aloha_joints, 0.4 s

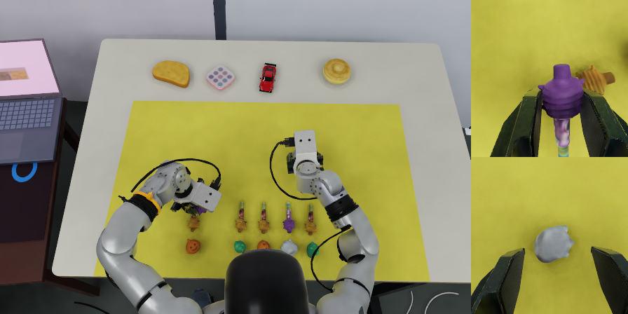R joints -64 -38 34 19 82 52 -49, 426 -146 60, 72 -9 -69, 1 -99 14, 55. L joints -86 61 -85 14 -22 0 -74, 287 131 49, -15 -25 -96, -90 43 3, 26. Camera -10 42 972, 43 -1 -90, -2 -100 0
[-1.509, 1.060, -1.479, 0.253, -0.392, -0.003, -1.292, 0.32, -1.113, -0.663, 0.594, 0.337, 1.426, 0.907, -0.855, 0.68]

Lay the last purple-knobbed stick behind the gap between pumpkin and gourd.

[-1.537, 1.006, -1.481, 0.273, -0.283, -0.286, -1.335, 0.00, -1.113, -0.663, 0.594, 0.337, 1.426, 0.907, -0.855, 0.69]
